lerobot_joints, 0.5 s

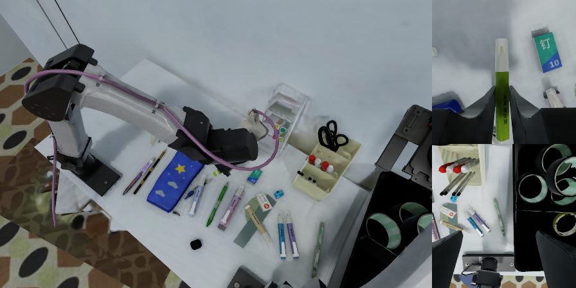R joints -10 86 111 -86 -5 -10, 281 -354 318, 49 -1 -87, 1 -100 1, 87. L joints -63 110 74 -27 -27 -37, 247 -44 60, 59 -17 -79, -31 -95 -4, 15. Camera -36 -187 717, 40 28 -87, 58 -82 0
{"right_j1.pos": -10.5, "right_j2.pos": 86.0, "right_j3.pos": 111.4, "right_j4.pos": -86.5, "right_j5.pos": -4.6, "right_j6.pos": -10.0, "right_grip.pos": 100, "left_j1.pos": -63.0, "left_j2.pos": 109.5, "left_j3.pos": 74.3, "left_j4.pos": -26.8, "left_j5.pos": -26.7, "left_j6.pos": -37.0, "left_grip.pos": 17}

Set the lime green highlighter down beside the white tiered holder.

{"right_j1.pos": -10.5, "right_j2.pos": 86.0, "right_j3.pos": 111.4, "right_j4.pos": -86.5, "right_j5.pos": -4.6, "right_j6.pos": -10.0, "right_grip.pos": 100, "left_j1.pos": -61.0, "left_j2.pos": 116.7, "left_j3.pos": 75.2, "left_j4.pos": -30.2, "left_j5.pos": -42.2, "left_j6.pos": -64.8, "left_grip.pos": 0}
